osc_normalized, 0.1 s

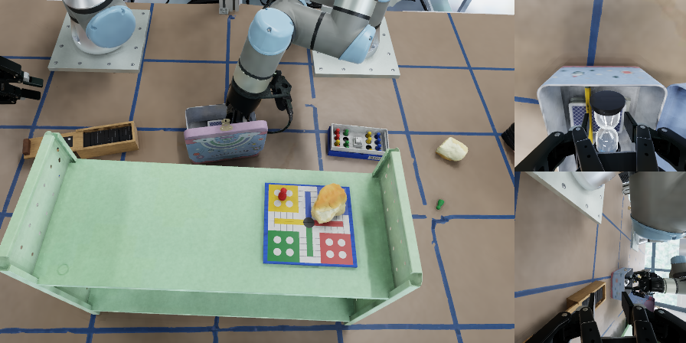R 305 -420 136, -17 85 -50, -10 49 87, 40. L 347 14 44, 5 -26 -97, 98 19 0, 52. Camera 889 38 807, -49 5 -87, 1 100 5

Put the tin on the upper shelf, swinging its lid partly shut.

[0.000, 0.000, 0.000, 0.000, 0.000, 0.000, 0.11, 0.000, 0.000, 0.019, 0.000, 0.000, 0.000, -0.18]
